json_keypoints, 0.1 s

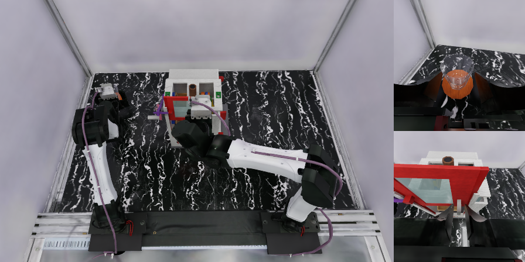R 299 9 247, 97 -3 -24, -2 -100 3, 26. L 571 413 44, 98 19 0, 19 -98 1, 82. Camera -183 11 959, 52 1 -86, 0 -100 -1
{"right": {"points": [182.2, 12.4, 276.0, 299.1, 32.1, 246.5, 298.2, -13.8, 247.9]}, "left": {"points": [453.6, 390.5, 44.5, 581.0, 362.9, 44.6, 561.9, 463.0, 43.9]}}

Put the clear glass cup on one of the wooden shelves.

{"right": {"points": [182.2, 12.4, 276.1, 299.1, 32.3, 246.5, 298.2, -14.0, 248.0]}, "left": {"points": [451.8, 390.0, 34.2, 579.3, 363.2, 30.1, 559.7, 463.0, 30.1]}}
